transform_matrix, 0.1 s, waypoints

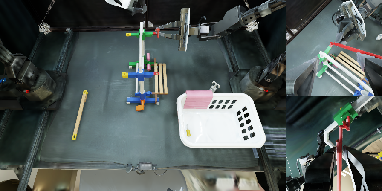R 135 -48 232, 1 100 0, -65 1 -76, 9. L 91 28 364, 50 -59 -63, -75 -66 2, 59. Camera -399 -5 674, 50 2 -87, 1 -100 -2
right matrix: 0.763 -0.646 0.012 0.135 -0.007 0.011 1.000 -0.048 -0.646 -0.763 0.004 0.232; gripper: 0.009
left matrix: 0.429 -0.752 0.501 0.091 -0.463 -0.659 -0.593 0.028 0.776 0.022 -0.631 0.364; gripper: 0.059

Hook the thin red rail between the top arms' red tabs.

right matrix: 0.761 -0.649 0.001 0.131 0.002 0.004 1.000 -0.047 -0.649 -0.761 0.005 0.233; gripper: 0.000
left matrix: 0.433 -0.753 0.495 0.091 -0.463 -0.657 -0.595 0.028 0.773 0.028 -0.634 0.364; gripper: 0.060
